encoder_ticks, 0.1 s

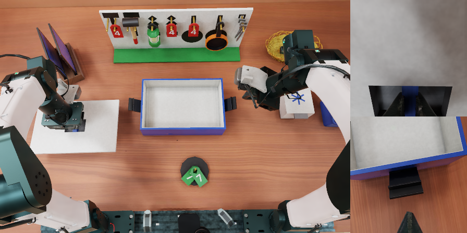R joints 0 101 73 -56 -29 -78, 337 -172 116, 9 49 -87, 98 -19 -1, 0. L joints 15 102 66 -59 -1 15, 276 330 66, -9 -2 -100, 1 -100 2, 12. Camera 56 26 795, 32 1 -95, -1 -100 -1
2044,3201,2875,1413,1720,1160,0,2221,3210,2800,1377,2042,2223,12

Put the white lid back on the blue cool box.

2044,3201,2875,1413,1720,1160,0,2181,3140,2878,1288,2045,2182,0
